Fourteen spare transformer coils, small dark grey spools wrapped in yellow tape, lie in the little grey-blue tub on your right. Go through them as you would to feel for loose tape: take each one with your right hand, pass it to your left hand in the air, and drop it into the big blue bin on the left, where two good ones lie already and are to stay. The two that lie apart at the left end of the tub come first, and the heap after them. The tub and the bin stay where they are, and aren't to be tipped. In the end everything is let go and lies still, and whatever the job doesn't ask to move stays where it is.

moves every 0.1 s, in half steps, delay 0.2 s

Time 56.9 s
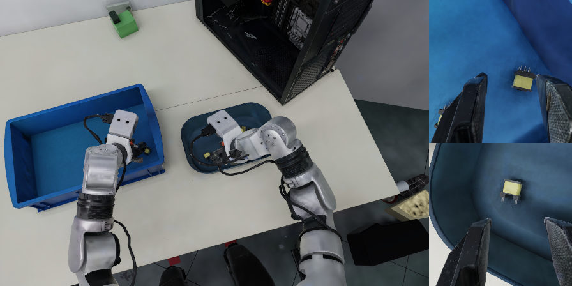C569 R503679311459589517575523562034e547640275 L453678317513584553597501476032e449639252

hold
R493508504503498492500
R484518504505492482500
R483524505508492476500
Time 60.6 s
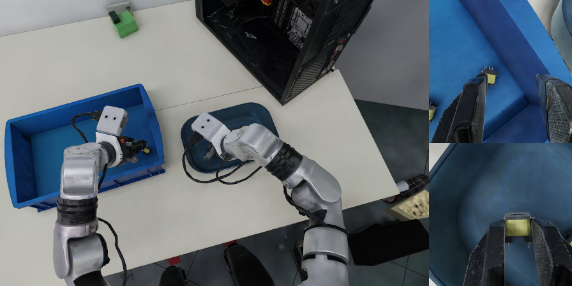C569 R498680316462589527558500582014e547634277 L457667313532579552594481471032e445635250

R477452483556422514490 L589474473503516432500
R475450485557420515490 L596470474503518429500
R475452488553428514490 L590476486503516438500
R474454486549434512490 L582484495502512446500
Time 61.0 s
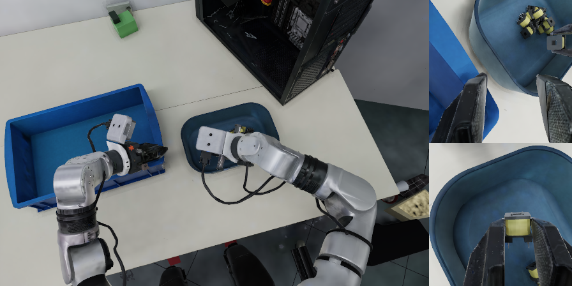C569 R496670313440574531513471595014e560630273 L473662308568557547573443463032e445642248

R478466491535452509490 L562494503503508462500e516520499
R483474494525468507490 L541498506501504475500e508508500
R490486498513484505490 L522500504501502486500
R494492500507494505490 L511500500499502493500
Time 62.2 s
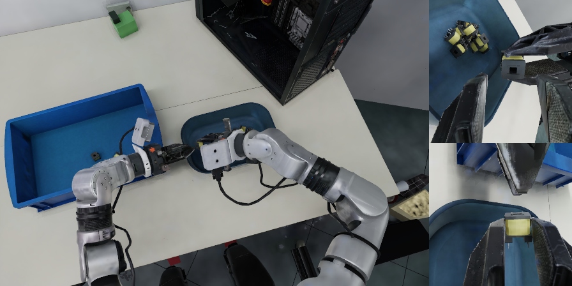C569 R491662310424560523480444580014e564630271 L488660308585531542549424457032e449647248

hold
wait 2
L508500506
L516502512
L523506517
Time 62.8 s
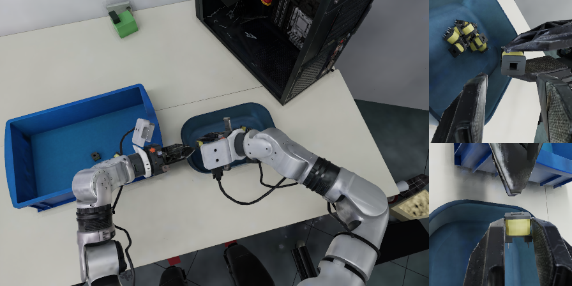C569 R491662311423560523480443580014e564630271 L488660307585531542549424457032e449647248

L525508518
L519510515
L512506510
L504504507
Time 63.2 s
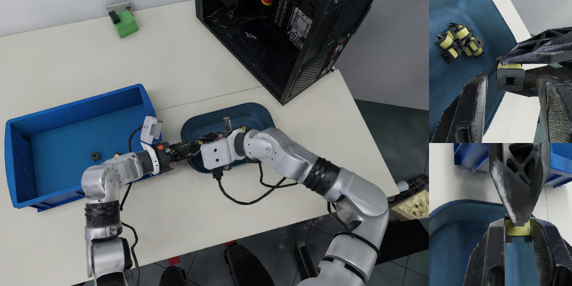C569 R491662311423560523480443580014e564630271 L492661309586530541547423457032e452647250

L503502506
L503502503500500503468
L503502503500500503468
L501502501500500503481
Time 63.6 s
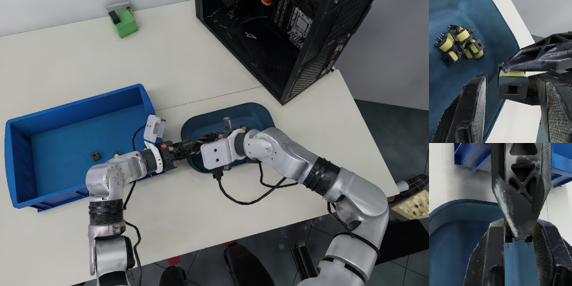C569 R491662311424560523480444580014e564630271 L494662310586530542548423458032e453647250

L501500501501502501486
L501500501501502501486
L501500501501500501486
hold
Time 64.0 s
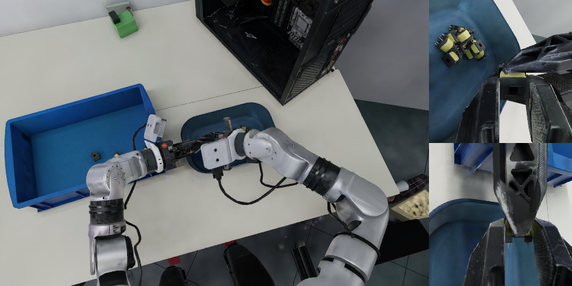C569 R492662311424560524480444580014e564630271 L494662311586531542548423457015e453647251

hold
hold
hold
R500500497500498500515
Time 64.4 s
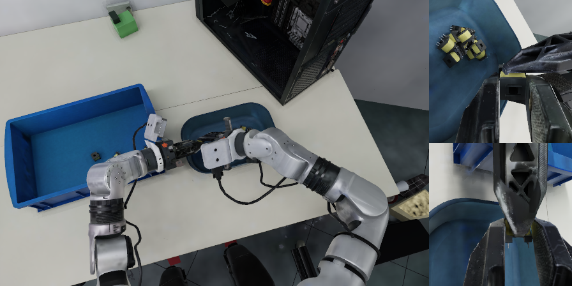C569 R492662311424560524480443580014e564630271 L494662311585531542549424457015e453647251

R500500497500498500515
R506496497499500499512 L490498495
R515496502 L479494492500500503490
R538490500490512498500 L451490491500498511490
R555484501485518498500 L425488490498496521490
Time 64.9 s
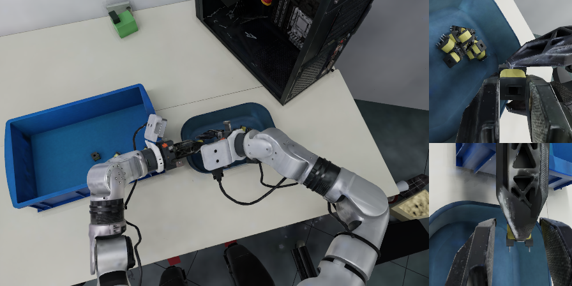C569 R492662310423560523479443580027e565630271 L494662311585531542549424457014e452647250

R576500509469532496500 L395492501498492540490
R587516518459540494500 L378498512498488554490
R595532530452550495507 L363514525497482571490
R595540535451552494507 L363526531495478580490
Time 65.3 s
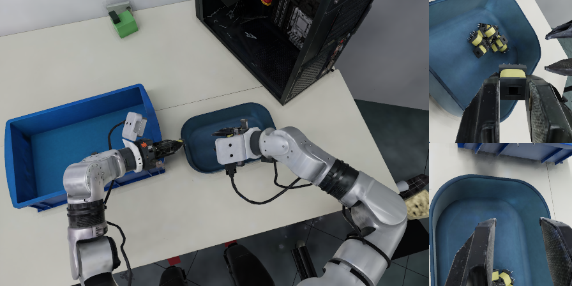C569 R502660311428565525488452587027e569627268 L480659310578544545562433458014e447641250

R595548538451554494500 L380544529495476586490
R597550538452554492500 L391554524495474589490
R584552532455550492500 L421570515497478576490
R574556527458546492500 L451576509499484561490
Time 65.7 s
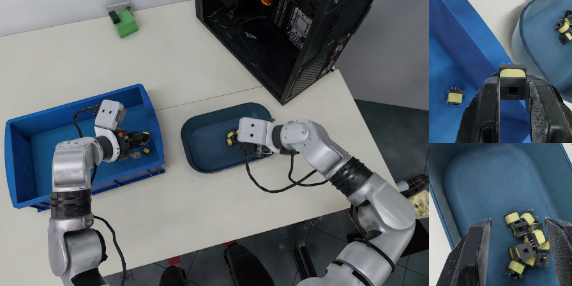C569 R517667317438574526514478597034e571626267 L460663315545573551589468467014e445631252

R554550518468536494500 L470560506500490538490
R535542509478526496500 L476540503502492523490
R520526504489514497500 L480516505502494511519
R511516500493506498500 L486508502501496507519
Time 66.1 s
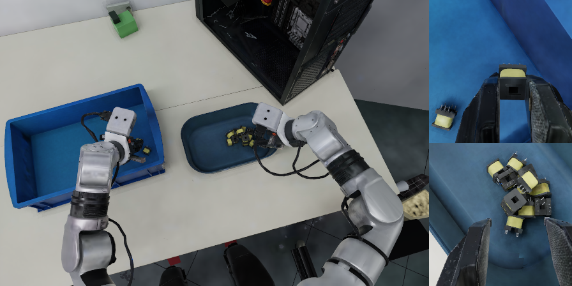C569 R527675322447581523537497593034e568628269 L454676317517584552596497474014e447636252

R510510499496504496500 L487498504501496504515
R509506498 L487498501
R509506498 L487496501
R507504499 L487498501
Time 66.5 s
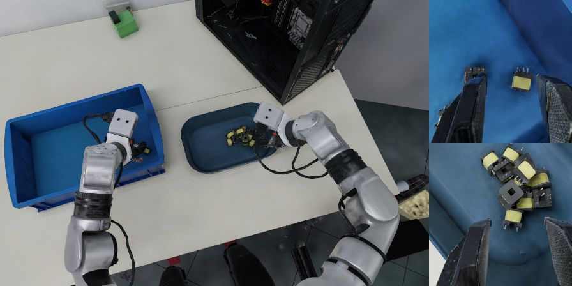C569 R528677322448582522540500592034e567628269 L453678317514584553597500474032e448638252

R506502500 L489498500
R506500500 L492498500
R504500502 L496498501
L496496501
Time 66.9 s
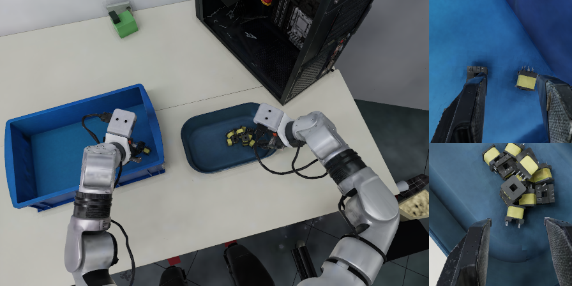C569 R529677322449583521540501592034e567628269 L452678317513584553597501475032e448638252

hold
hold
hold
hold
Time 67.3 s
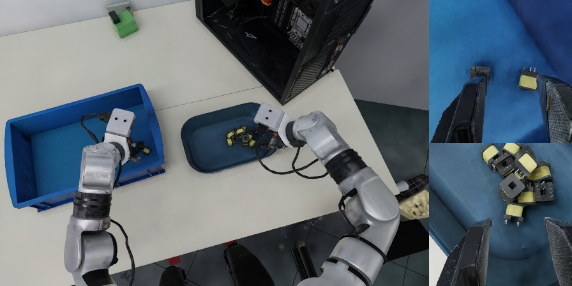C569 R529677322449583522540501592034e566628270 L451677317512584553597501476032e448638252

R484506504497500497500
R471512507495498491500
R471528510496500490500
R480542510498500491500
R488544511
R491540511
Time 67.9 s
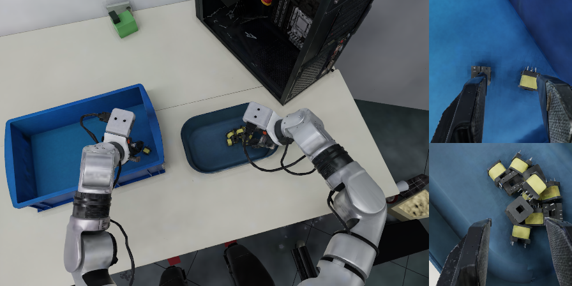C569 R523680323451585519539502592034e562629272 L451677317512584553597501476032e448637252

R497530508
R501524507
R501516504
R504512502
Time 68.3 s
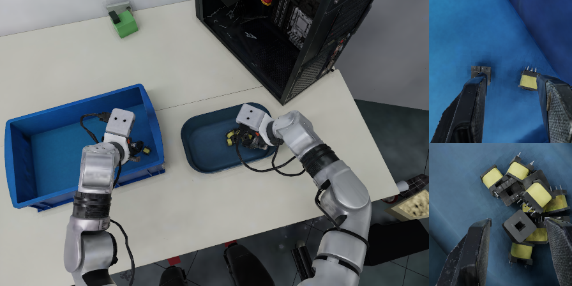C569 R521685325452585520540502592034e558632274 L451677317512584553597501476032e448637252

R503508497
R501506499
R500506497
R503508497
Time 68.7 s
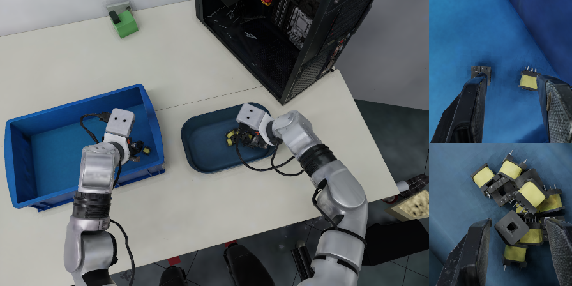C569 R521686326452585521541501591034e557633274 L451677317512584553597501476032e448637252

R500504497
R500504497
R499502499500500500466
R499502499500500500466
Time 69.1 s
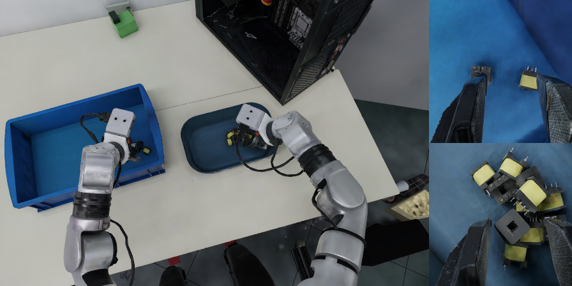C569 R521687326453586520541501591034e557633274 L451677317512584553597501476032e448637252

R499502499500500500480
R500500500500500500487
R500502500499500501487
R500502500500502500487
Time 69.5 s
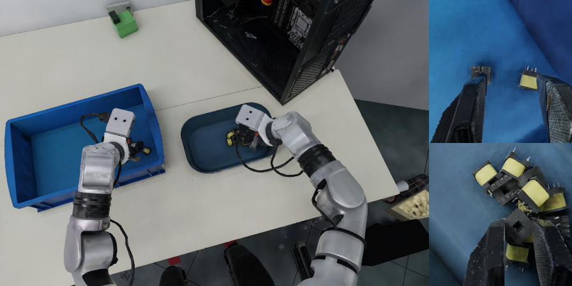C569 R521687326453586520540501592014e557633274 L451677317512584553597501476032e448637252

hold
R500486497501498501490 L503478494500502492500
R500472497506494503490 L505456490501504486500
R485446492517480506490 L535434479500510462500
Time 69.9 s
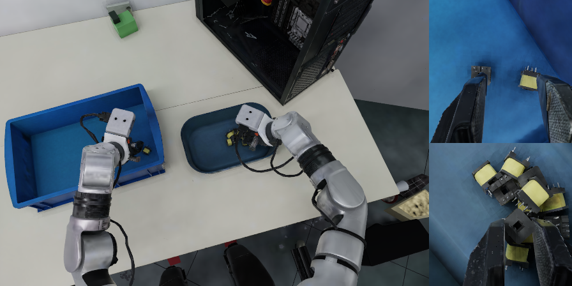C569 R521687326453586520540500592014e557633274 L451677317512584553597501476032e447637252

R468426486526470511490 L565424470501518439500
R437422473539456516490 L588436463501520424500
R408426459549444521490 L604452462502522419500
R392432453556436522490 L611466464501522418500
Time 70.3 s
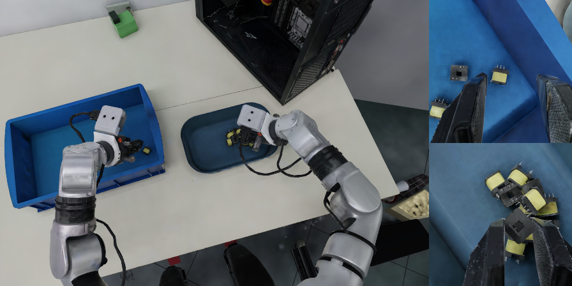C569 R520679324449583523529492595014e562630272 L456666313534578552593479471032e444635250

R392432456558436522490 L610466467502522417500
R403438462556442519490 L607470478503520424500
R412442466550448519490 L601476489504516431500
R433454474538462514490 L576484501504512451500
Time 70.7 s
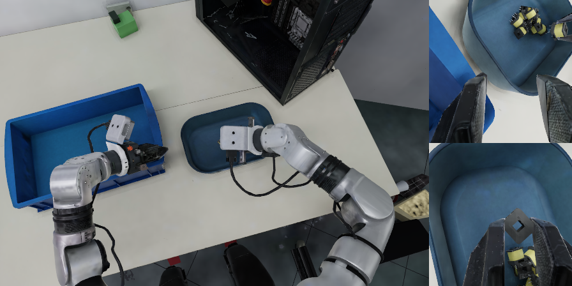C569 R503669315431569523496465594014e566630270 L474662307571554545570440462032e444640248

R448464482528472513490 L553492508503508468500
R472474493517486506490 L525498507502502485500
R486480499510494505490 L515498502500502492500
R496486504506500503490 L507498499
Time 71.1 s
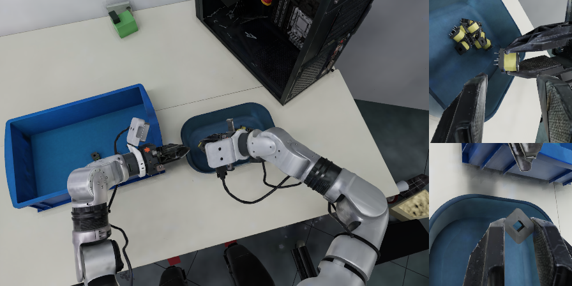C569 R492664310422559519480447582014e564631271 L486660308585532541549424457032e448646248

R496488504 L506498497
R497488506 L507496496
R498488504 L507498496
R498490504 L506496497
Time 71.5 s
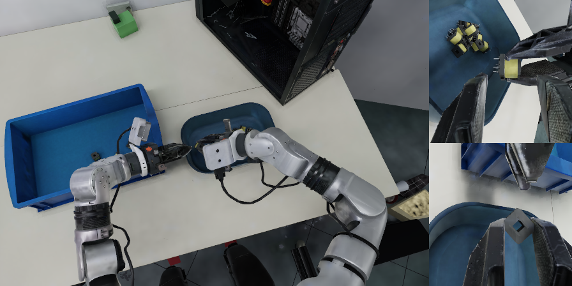C569 R491663310421558519479445581014e564631271 L486660308586531541548424457032e449646249

R498490504 L504500499
R499492501
R499496501
hold
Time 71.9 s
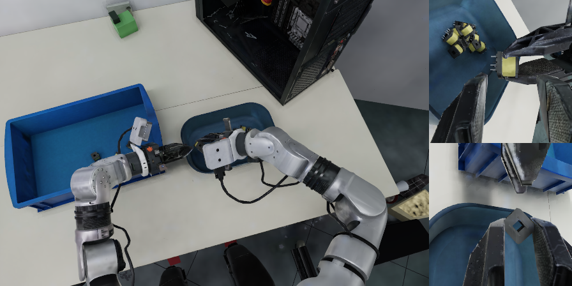C569 R491662310421558520479444580014e564631271 L487660308586530541547423456032e449646249

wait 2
L508506503
L517510509
L523512514
L526514517
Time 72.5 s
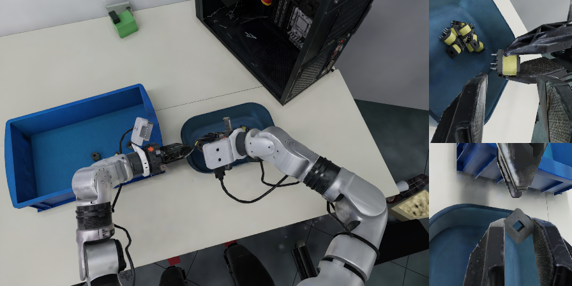C569 R491662310421557520479444580014e564631271 L488660308587529540546423456032e449646249

L519506515
L512504510
L504502507
L504500504
